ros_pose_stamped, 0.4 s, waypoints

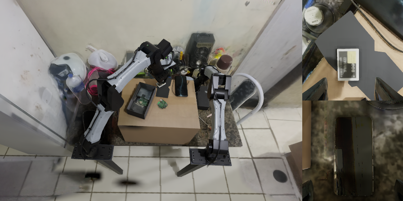R 501 -254 89, -1 48 -88, 100 -1 -2, 89. L 370 -35 370, 19 -25 -95, -79 -62 0, 52. Camera -174 2 1039, 51 1 -86, 4 -100 1
right_pose: {position: {x: 0.5009, y: -0.2543, z: 0.0889}, orientation: {x: -0.689, y: -0.681, z: -0.170, w: 0.182}}
right_gripper: {position: 0.0891}
left_pose: {position: {x: 0.3699, y: -0.0351, z: 0.3696}, orientation: {x: 0.888, y: -0.433, z: 0.140, w: 0.070}}
left_gripper: {position: 0.0523}

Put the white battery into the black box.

right_pose: {position: {x: 0.5025, y: -0.2404, z: 0.0605}, orientation: {x: -0.689, y: -0.681, z: -0.171, w: 0.179}}
right_gripper: {position: 0.0889}
left_pose: {position: {x: 0.3731, y: -0.0373, z: 0.3518}, orientation: {x: 0.892, y: -0.431, z: 0.123, w: 0.064}}
left_gripper: {position: 0.0516}
